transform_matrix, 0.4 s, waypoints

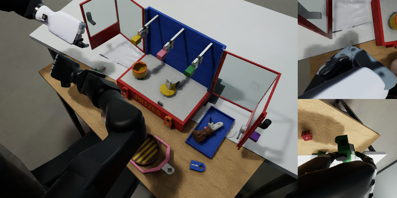R 370 271 94, 23 42 -88, -50 82 27, 32, tips -22 104 165, -24 155 181, -27 98 112, -47 103 114, -63 103 107. L 483 278 173, 29 -5 -95, -8 -100 3, 30, tips 48 108 158, 49 162 163, 42 111 102, 62 113 95, 78 117 89. Camera 156 -340 821, 40 37 -84, 68 -74 0
right matrix: -0.834 -0.500 0.233 0.370 -0.375 0.824 0.424 0.271 -0.404 0.266 -0.875 0.094; gripper: 0.032; thumb: -0.022 0.104 0.165; index: -0.024 0.155 0.181; middle: -0.027 0.098 0.112; ring: -0.047 0.103 0.114; little: -0.063 0.103 0.107
left matrix: 0.952 -0.082 0.294 0.483 -0.069 -0.996 -0.055 0.278 0.297 0.032 -0.954 0.173; gripper: 0.030; thumb: 0.048 0.108 0.158; index: 0.049 0.162 0.163; middle: 0.042 0.111 0.102; ring: 0.062 0.113 0.095; little: 0.078 0.117 0.089

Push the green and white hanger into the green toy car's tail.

right matrix: -0.982 -0.169 -0.089 0.362 -0.190 0.825 0.531 0.174 -0.016 0.539 -0.842 0.174; gripper: 0.000; thumb: -0.022 0.103 0.165
left matrix: 0.959 -0.084 0.272 0.502 -0.071 -0.996 -0.056 0.258 0.276 0.035 -0.961 0.068; gripper: 0.028; thumb: 0.048 0.109 0.158; index: 0.049 0.163 0.163
